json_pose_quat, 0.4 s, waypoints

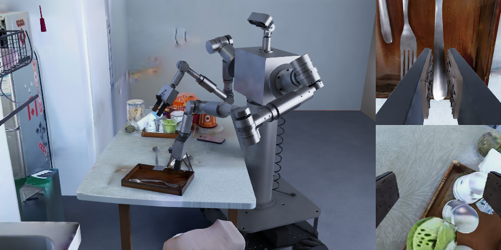R 372 -440 154, 56 0 -83, 1 -100 0, 78. L 441 124 73, 16 -12 -98, -59 -81 1, 11. Camera 936 1614 847, -32 -88 -34, -94 34 0
{"right": {"position": [0.372, -0.440, 0.154], "rotation": [0.001, -0.955, -0.006, -0.296], "gripper": 0.078}, "left": {"position": [0.441, 0.124, 0.073], "rotation": [0.033, 0.947, -0.306, 0.093], "gripper": 0.011}}

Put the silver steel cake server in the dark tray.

{"left": {"position": [0.452, 0.130, 0.075], "rotation": [0.033, 0.942, -0.319, 0.097], "gripper": 0.004}}
